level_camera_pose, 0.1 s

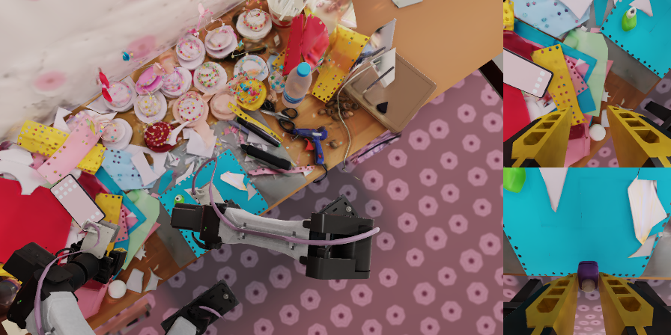R -71 838 -52, -1 100 -1, 80 2 60, 25. L -355 779 -127, 9 97 24, 94 -1 -34, 47. Camera 899, 0 99 10, 100 0 0
R482709237499600499580502560025 L411695218509597524594499466047

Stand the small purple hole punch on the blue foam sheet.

R477711232501600499578500563000
